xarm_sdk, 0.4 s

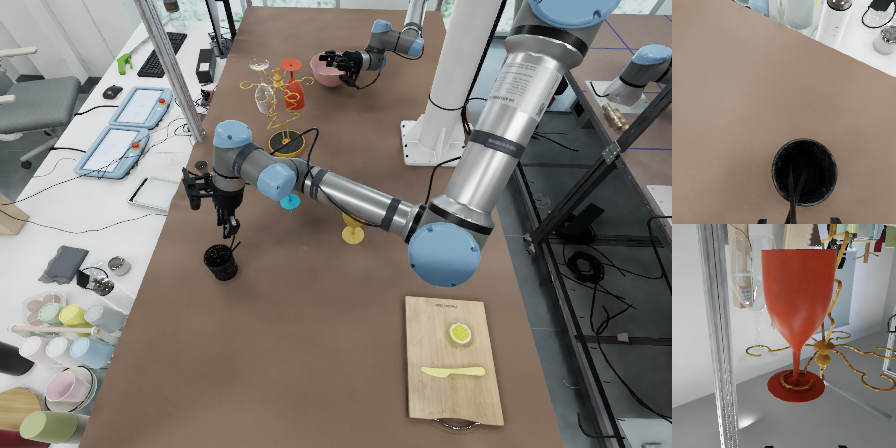R 450 -163 267, 74 59 33, -62 78 -1, 46. L 691 604 233, 28 17 -95, 49 -87 -1, 46. Camera 375 1109 1021, 1 -56 -83, -100 -3 1
right.set_servo_cartesian([449.7, -162.8, 267.0, -1.3, 70.5, 37.1])
right.set_gripper_position(442)
left.set_servo_cartesian([690.8, 603.6, 232.8, -179.5, -18.9, 29.4])
left.set_gripper_position(442)

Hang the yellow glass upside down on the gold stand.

right.set_gripper_position(445)
left.set_servo_cartesian([645.8, 515.6, 204.8, -171.9, -25.5, 39.2])
left.set_gripper_position(445)
